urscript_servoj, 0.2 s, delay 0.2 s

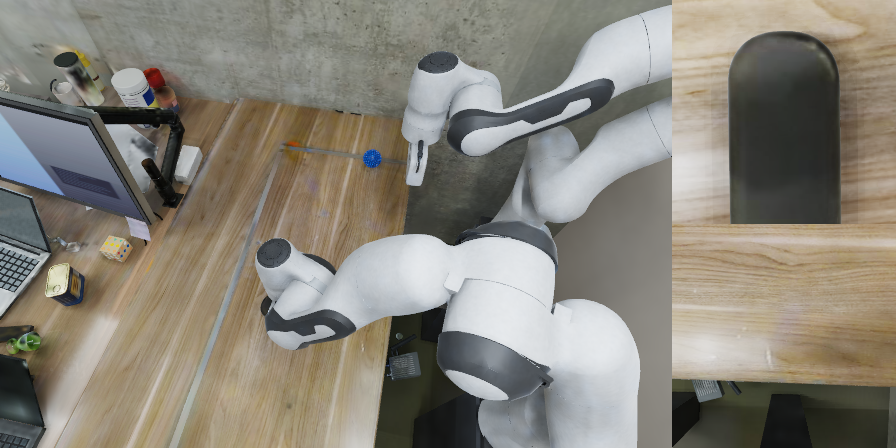R joints 1 -39 1 -160 1 120 45, 323 -240 316, -1 0 -100, 2 -100 0, 78. L joints -9 31 -7 -117 5 147 31, 570 89 96, -1 -2 -100, -7 -100 2, 78. Camera 389 402 1016, 10 -53 -84, -98 -20 0
servoj([0.0143, -0.6879, 0.0139, -2.7886, 0.0149, 2.0927, 0.7821]) # right
rq_move(1) # right
servoj([-0.1521, 0.5326, -0.1217, -2.0465, 0.0843, 2.5654, 0.5347]) # left
rq_move(0) # left

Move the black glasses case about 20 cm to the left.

servoj([-0.1717, 0.5658, -0.1040, -2.0134, 0.1087, 2.5730, 0.5052]) # left
